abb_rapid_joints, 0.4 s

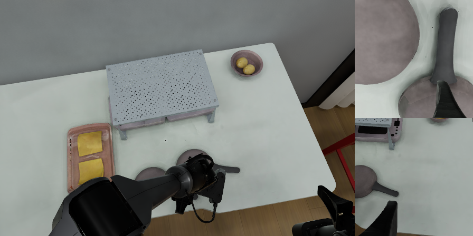R joints 2 5 -27 1 69 -2, 100 -295 366, 74 10 -66, 10 -99 -4, 100. L joints -61 135 -77 11 45 45, 196 -12 86, 2 12 -99, -91 42 3, 37. Camera 63 28 859, 41 -8 -91, -19 -98 0
T_ROB_R: MoveAbsJ [1.6,5.0,-27.2,0.7,69.1,-2.0], vmax, fine, tool0;
T_ROB_R: g_MoveTo 99.8;
T_ROB_L: MoveAbsJ [-60.8,135.1,-77.5,10.7,45.2,44.9], vmax, fine, tool0;
T_ROB_L: g_MoveTo 37.3;

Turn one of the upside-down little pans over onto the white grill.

T_ROB_L: MoveAbsJ [-59.9,144.8,-78.0,13.7,35.1,42.0], vmax, fine, tool0;
T_ROB_L: g_MoveTo 37.1;
